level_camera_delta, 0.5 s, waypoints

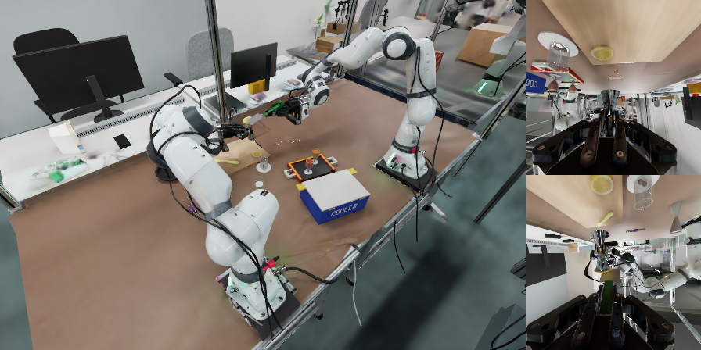R 35 695 1181, -89 2 -45, 45 -7 -89, 20. L -67 786 1155, 84 28 47, -49 0 87, 21. Camera 964, 0 70 72, 100 0 0

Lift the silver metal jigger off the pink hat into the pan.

R497509501520499512480 L493493513521500511479
